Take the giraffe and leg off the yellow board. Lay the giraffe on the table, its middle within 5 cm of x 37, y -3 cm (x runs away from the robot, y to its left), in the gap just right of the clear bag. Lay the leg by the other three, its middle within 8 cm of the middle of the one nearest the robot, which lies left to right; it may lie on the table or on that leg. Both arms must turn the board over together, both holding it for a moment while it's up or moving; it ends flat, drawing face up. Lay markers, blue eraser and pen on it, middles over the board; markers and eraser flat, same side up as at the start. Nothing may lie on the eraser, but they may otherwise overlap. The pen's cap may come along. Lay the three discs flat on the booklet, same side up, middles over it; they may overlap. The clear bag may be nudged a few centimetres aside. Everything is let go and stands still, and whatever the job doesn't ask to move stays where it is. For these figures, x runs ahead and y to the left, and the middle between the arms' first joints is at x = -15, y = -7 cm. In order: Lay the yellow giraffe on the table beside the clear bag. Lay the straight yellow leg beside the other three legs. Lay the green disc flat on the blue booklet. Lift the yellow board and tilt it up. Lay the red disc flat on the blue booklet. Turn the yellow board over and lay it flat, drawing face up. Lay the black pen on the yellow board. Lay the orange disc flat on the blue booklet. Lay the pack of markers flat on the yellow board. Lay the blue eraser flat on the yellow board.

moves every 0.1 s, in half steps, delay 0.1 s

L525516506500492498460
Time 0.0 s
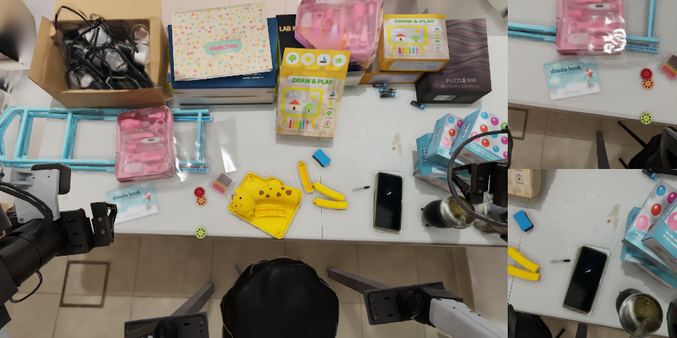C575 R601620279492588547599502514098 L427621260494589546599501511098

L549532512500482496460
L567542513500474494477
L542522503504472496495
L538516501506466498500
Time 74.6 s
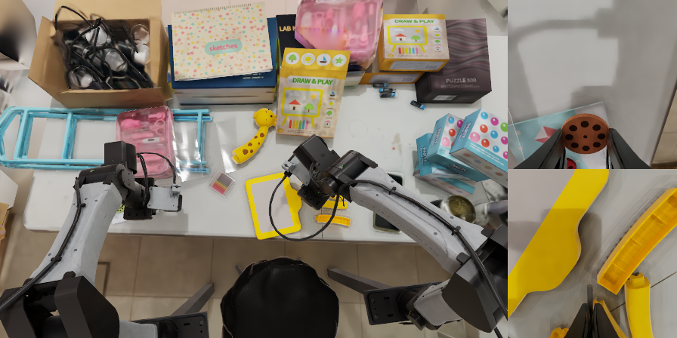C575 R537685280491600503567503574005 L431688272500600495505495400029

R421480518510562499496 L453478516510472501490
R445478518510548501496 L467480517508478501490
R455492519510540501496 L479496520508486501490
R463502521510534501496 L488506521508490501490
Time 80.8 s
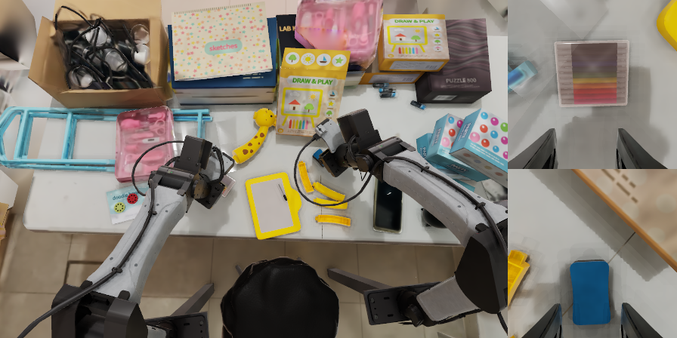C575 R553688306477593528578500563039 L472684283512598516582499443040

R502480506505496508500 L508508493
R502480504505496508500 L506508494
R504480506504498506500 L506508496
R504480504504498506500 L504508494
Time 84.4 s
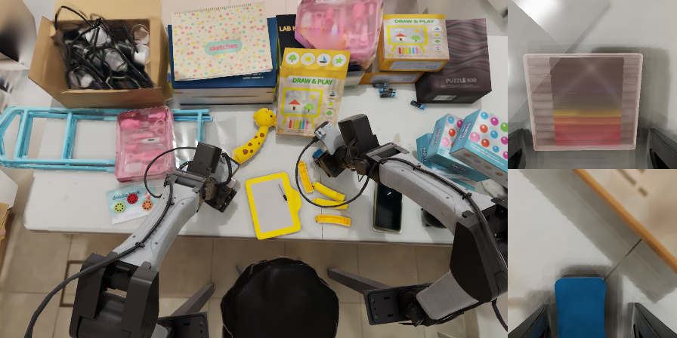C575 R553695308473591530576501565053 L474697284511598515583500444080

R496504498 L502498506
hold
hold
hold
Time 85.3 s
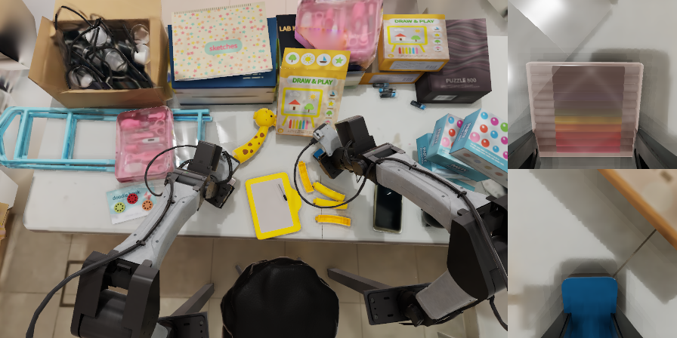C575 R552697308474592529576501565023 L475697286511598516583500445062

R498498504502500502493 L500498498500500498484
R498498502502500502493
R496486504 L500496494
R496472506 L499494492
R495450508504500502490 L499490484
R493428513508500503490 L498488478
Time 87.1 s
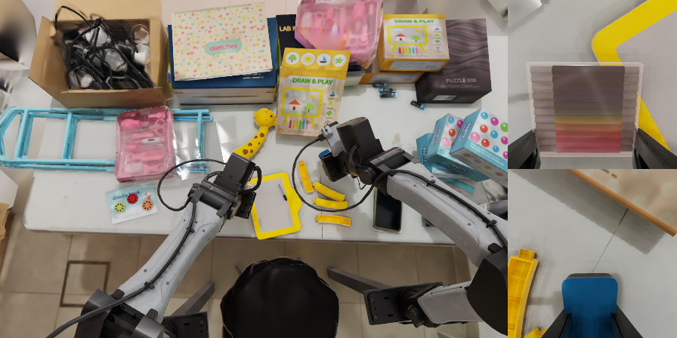C575 R553685302481592533589502545023 L491686276508598518596497472062

R526478470506526500490 L560498503502434506490
R524480472506524498490 L559496508504438506490
R519480481506520498490 L539494509506452506490
R521484480504518498490 L529502510506458506490
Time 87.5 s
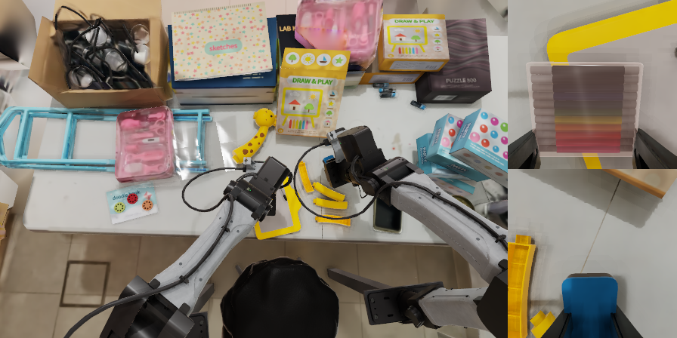C575 R555684298485592536594502535023 L503686275502599517600498498062

R520486478504516498490 L523506508506462506490
R522486476504514498490 L525510508506466506490
R520486478504512498490 L522508504504472506490
R521486480504512498490 L510510505504480506490
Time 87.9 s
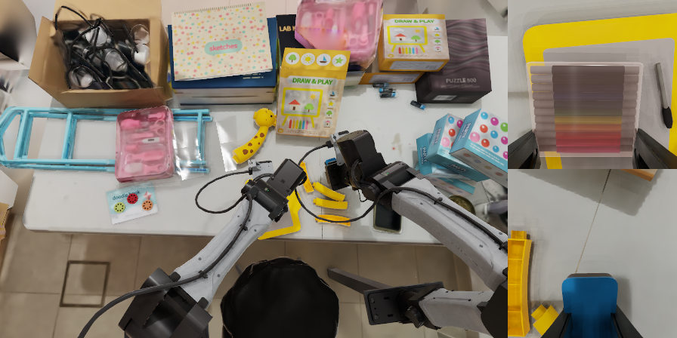C575 R556683296487592537596502529023 L508688275499598517599498515062

R519488481504512498490 L501512508506488506490
R519488481504510498490 L495514508506492506490
R519486481504510498490 L492516507505496508490
R519486483504510498490 L490522501503498510490
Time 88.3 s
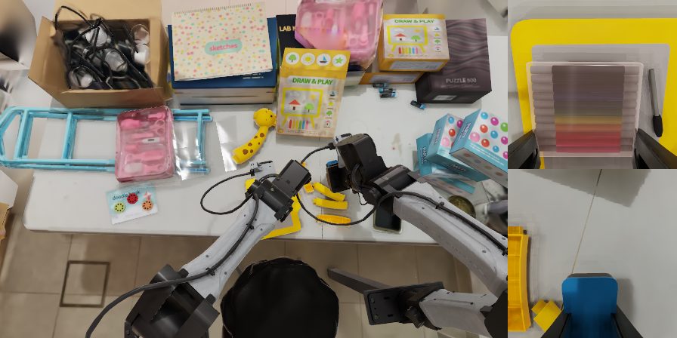C575 R556683294489592537597502524023 L510689276499598518598497521062

R519486483504510498490 L488526499503498510490
R517488485504506498490 L488520499503498508490
R517490487504504496490 L486518495501500510490
R515490489504504496490 L486516495501500510490
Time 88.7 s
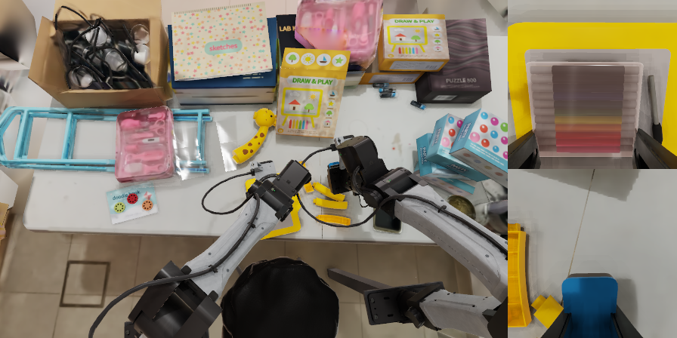C575 R557683293490592537598502521023 L511691276499598519597496522062

R515490489 L486514495501500510490
R515490491 L486514495501500510490
R515490491 L486514495501500510490
R512490493 L488512497501500508490
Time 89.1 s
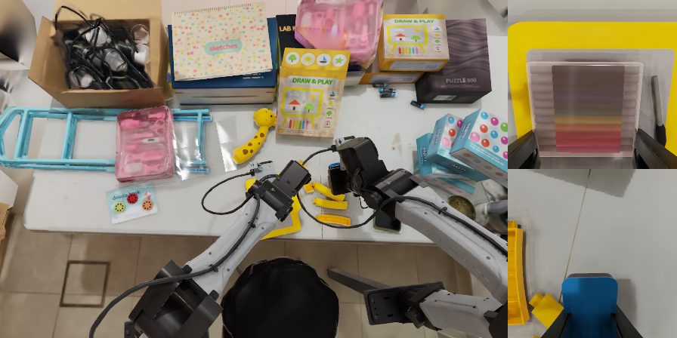C575 R558682292491592538598501520023 L510692276498598519598498522062

R506494498 L492506497
R504498498 L496502498
hold
hold
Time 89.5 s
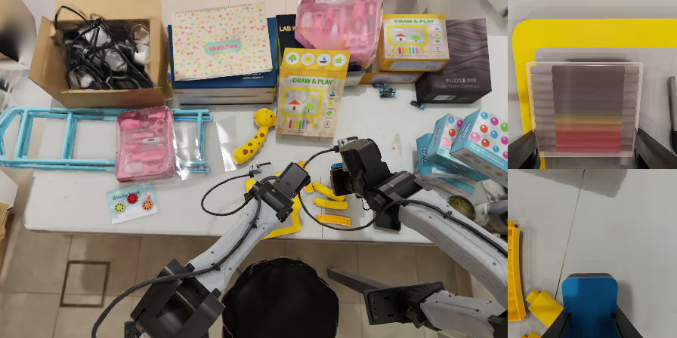C575 R559681292492592539598500520023 L509693276495598519598501522062

hold
hold
L502498500500500500517
L502498500500500500517
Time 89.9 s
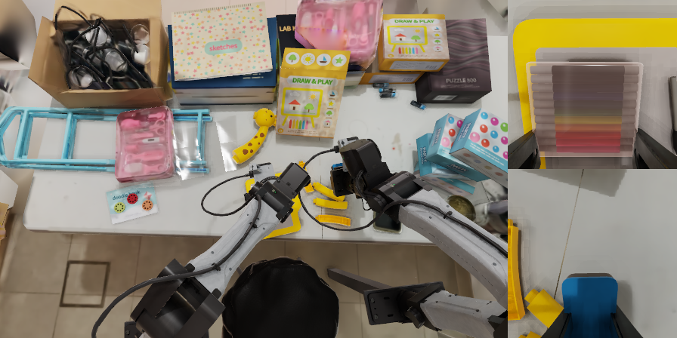C575 R559681292492592539598500520023 L509693275495598519598501522063

L502498502500500500512
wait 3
L502486504502500498500
L504474506
L507452510
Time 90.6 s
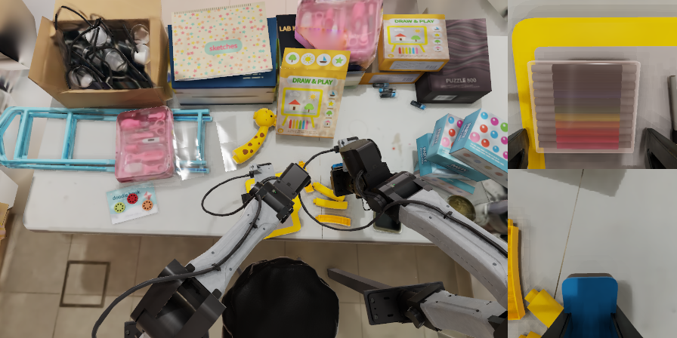C575 R559681292492592539598500520023 L509693275495598519598501522077

L511430513506500494500
L489420519508500493500
L463416517508500493500
L455412515509500491500
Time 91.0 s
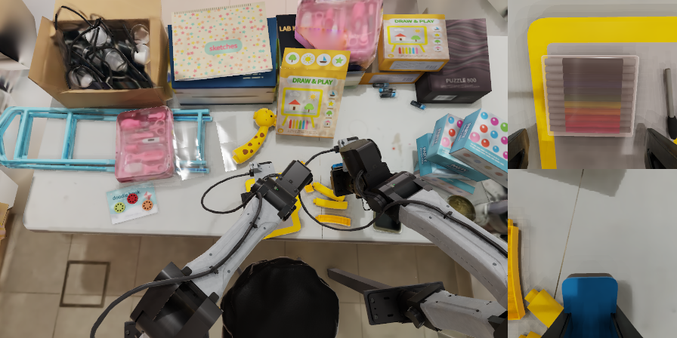C575 R559681292492592539598500520023 L508688275492598516598504522077

R479502484 L437422521511502491500
R460502469 L423444514508504493500
R447504458 L410466505502506498500
R466504471 L430476501500506498500
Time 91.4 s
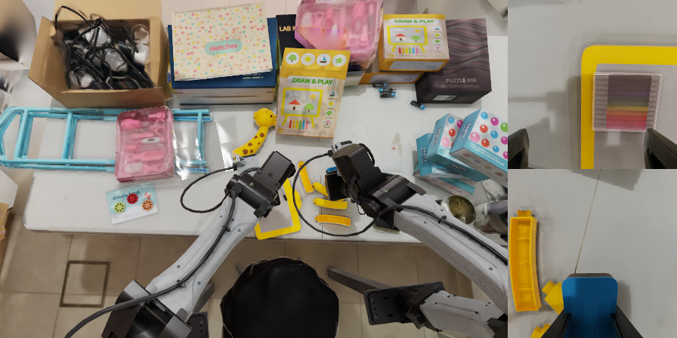C575 R554681288491592539597500522023 L497680277493598519597502524077

R468504472500506500490 L436474503502508494500
R465504469502508498490 L432472503504508494500
R453504461502506498490 L418470502504508494500
R466504475502508500490 L438470503504508494500
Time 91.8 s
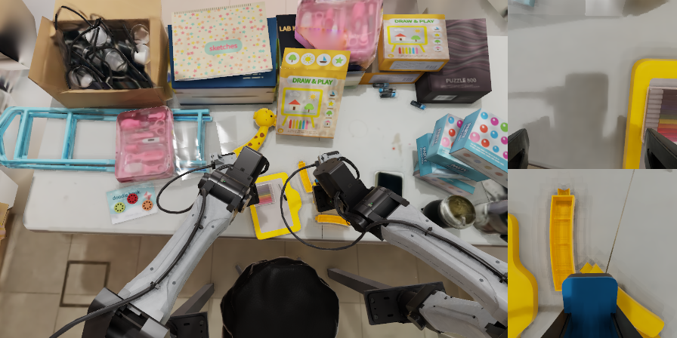C575 R546682281490592538597500524023 L484679278492598517597504525077

R466504479502508500490 L440472503504508494500
R460504477502508498490 L436474501503508492500
R447506468502506498490 L420474502504508494500
R457504483502508500490 L440474503506508494500
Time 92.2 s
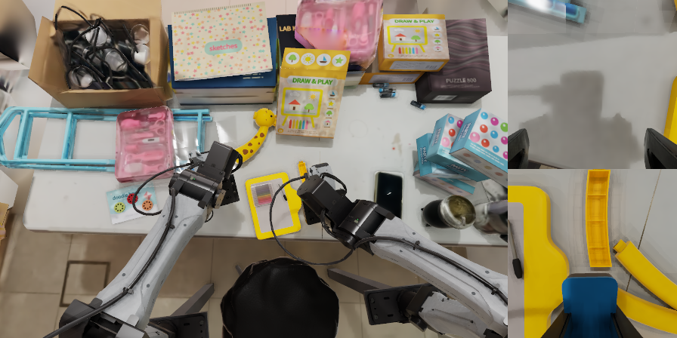C575 R540682274491592538597500524023 L472678278492598517597504526077

R451504486504510500490 L472476500506510494500
R442504478504508500490 L496480498504510494500
R434504473504506500490 L502482498503508492500
R442516478504508500490 L502482498505506492500
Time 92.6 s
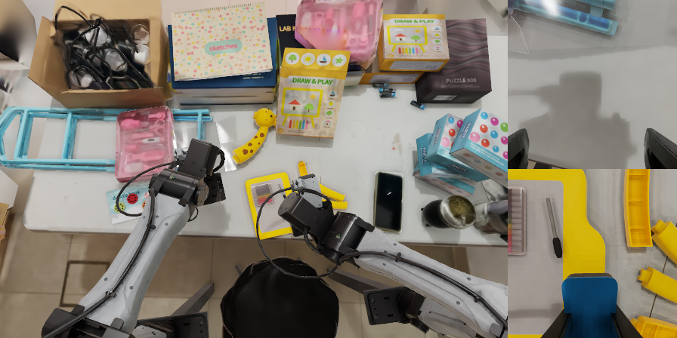C575 R531682268491592538597500524023 L466677279492598517597504524077

R453524488504510500490 L502482498506506494500
R461530493504510500490 L500482498506504494500
R464526499504508500490 L500482500504504494500
R468516506504506502490 L500490500
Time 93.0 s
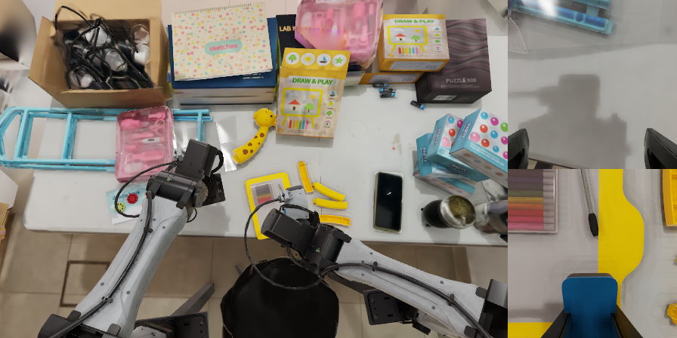C575 R526686262493592537597499523023 L467676279494598518597502522077

R475516512504506502490
R481518515506504502490
R485522515
R491524513
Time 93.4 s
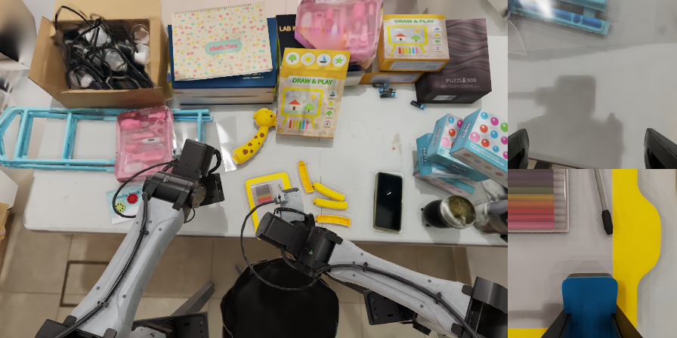C575 R523688262492592538598500521023 L467675279496598519598500521077

R497530508
R500536506
R504536506500502494490
R506532504499502492490
